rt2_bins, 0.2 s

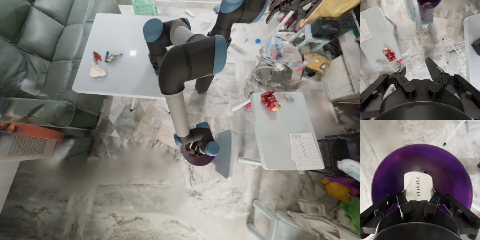R 697 -251 593, -8 -14 -99, -66 75 -5, 64. L 332 240 1113, 1 -2 -100, -69 -73 1, 85. Camera 628 -359 1483, -21 8 -98, 41 91 -1

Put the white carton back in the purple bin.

0 135 134 66 128 128 129 181 128 128 128 128 128 128 0
